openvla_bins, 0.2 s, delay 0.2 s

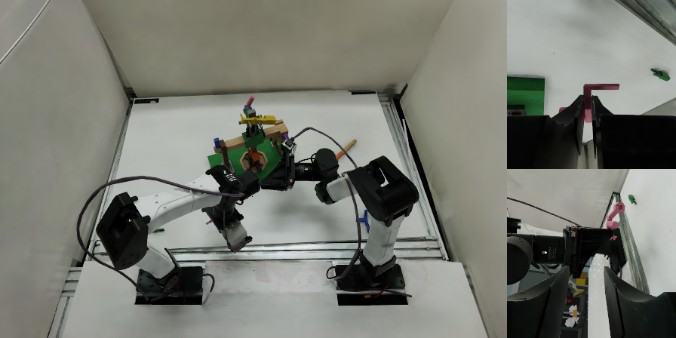R 35 42 903, -100 -1 2, 2 33 94, 36. L -119 144 911, -14 54 83, -79 44 -43, 8. Camera 964, -3 -53 -85

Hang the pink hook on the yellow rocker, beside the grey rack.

128 128 128 128 128 128 105 142 120 122 136 141 140 0
